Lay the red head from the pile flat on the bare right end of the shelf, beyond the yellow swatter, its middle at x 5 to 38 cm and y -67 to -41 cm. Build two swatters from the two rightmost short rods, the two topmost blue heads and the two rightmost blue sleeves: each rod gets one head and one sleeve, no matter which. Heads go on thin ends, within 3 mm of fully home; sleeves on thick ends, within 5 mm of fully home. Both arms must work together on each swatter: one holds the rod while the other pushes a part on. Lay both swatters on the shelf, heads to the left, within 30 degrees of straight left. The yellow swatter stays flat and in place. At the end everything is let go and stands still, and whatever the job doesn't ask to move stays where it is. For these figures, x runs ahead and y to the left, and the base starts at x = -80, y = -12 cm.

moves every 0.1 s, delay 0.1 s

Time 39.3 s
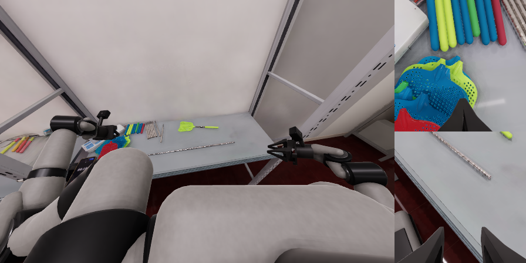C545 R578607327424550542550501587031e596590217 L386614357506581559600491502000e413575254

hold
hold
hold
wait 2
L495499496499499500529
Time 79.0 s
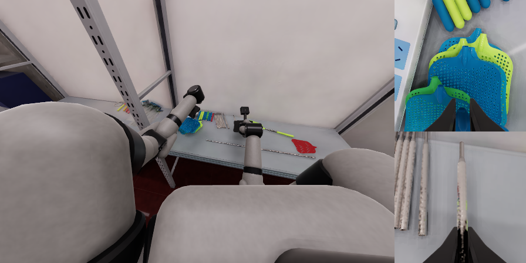C545 R565619383498560580600501502008e551606265 L492612393513594530576510435012e462569303

R512470492508482488493 L510469492514513505490
R504471492512483484493 L511473492516516507490
R500472492516484480493 L511479492518518509490
R495479489515484479493 L512480492519519509490
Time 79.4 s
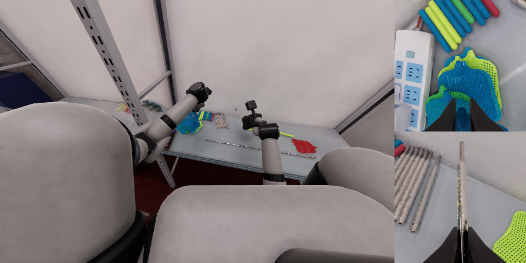C545 R568605381487548587595481525008e568607259 L499597390515587546559529425012e454570299

R494480489515485479493 L513478492520520508490
R495476491517485479493 L512478493520519508490
R497476491517485479493 L513479492519519509490
R496477490516485479493e530488482 L515478492519519509490
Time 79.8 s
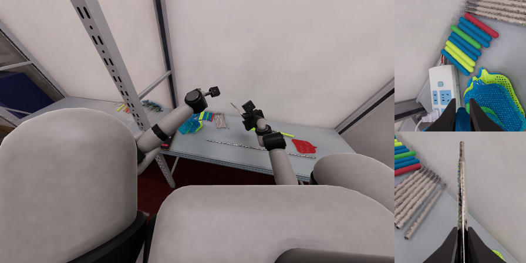C545 R564594377476531592578450537008e579606249 L506587388523573564532557424012e446574293

R494476490516485479493e530486487 L515476492520519508490
R495475491517485479493 L514477492520519508490
R494475492517484480493 L514478492519519508490
R494474492518485480493 L512480493516514508490
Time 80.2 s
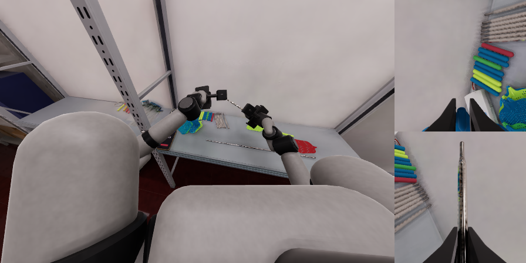C545 R560583373462517591550421536008e590601245 L514576384536556574503579439012e439574288

R495475493518485480493 L514482492513510508490
R494472493518485480493 L516488492508505507490
R495470494518486480493 L515489493505501505490
R492475496515488484493 L511491495503499504490e503486509
